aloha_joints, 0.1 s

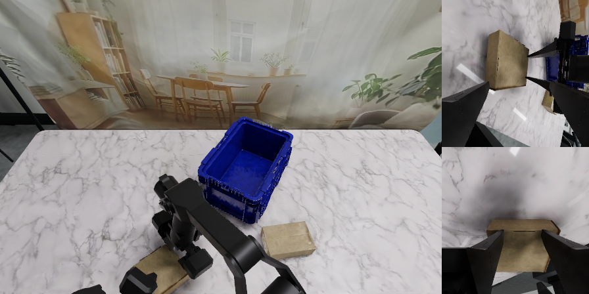R joints 40 135 116 -71 -17 88, 320 109 42, -19 22 -96, -75 -66 0, 52. L joints -11 33 19 -28 6 -70, 220 159 97, 70 -25 -67, 53 -45 72, 83. Camera 87 -10 707, 69 1 -73, 2 -100 0
[-0.196, 0.584, 0.332, -0.487, 0.107, -1.218, 0.96, 0.698, 2.364, 2.029, -1.242, -0.292, 1.538, 0.61]

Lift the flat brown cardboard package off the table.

[-0.196, 0.584, 0.332, -0.486, 0.107, -1.219, 0.96, 0.691, 2.378, 2.041, -1.256, -0.277, 1.527, 0.60]
